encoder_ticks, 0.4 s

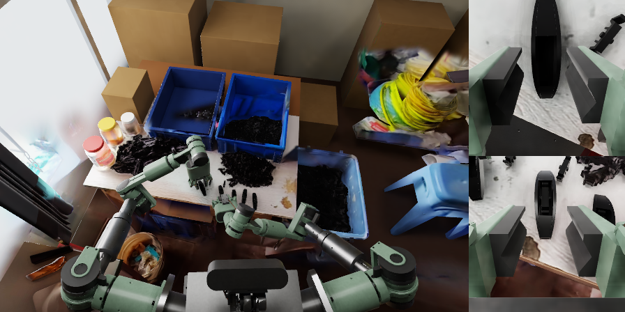R joints 153 -110 -133 -92 -1 114 56, 424 55 52, 70 12 -71, 17 -98 1, 30. L joints 18 85 -41 -76 -63 111 -93, 504 158 38, 0 1 -100, 37 -93 -1, 30. Camera -117 36 1188, 56 -3 -83, -2 -100 1
3784,802,536,1000,2040,3341,2687,30,2253,3020,1586,1183,1336,3306,985,30

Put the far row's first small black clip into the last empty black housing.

3784,802,536,1000,2040,3341,2687,32,2239,3020,1580,1183,1326,3319,982,23
